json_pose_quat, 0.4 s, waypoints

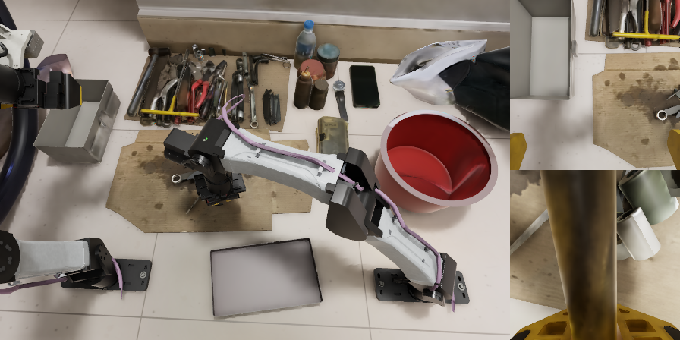R 175 98 64, -3 6 -100, 33 -94 -7, 18. L 273 407 304, 47 -1 -88, 2 -100 2, 94. Camera -83 -6 722, 46 4 -89, 4 -100 -2
{"right": {"position": [0.175, 0.098, 0.064], "rotation": [0.032, -0.985, -0.167, 0.009], "gripper": 0.018}, "left": {"position": [0.273, 0.407, 0.304], "rotation": [0.007, 0.970, 0.013, 0.241], "gripper": 0.094}}

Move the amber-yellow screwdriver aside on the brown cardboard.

{"right": {"position": [0.178, 0.061, 0.050], "rotation": [0.024, -0.999, 0.001, 0.045], "gripper": 0.000}}
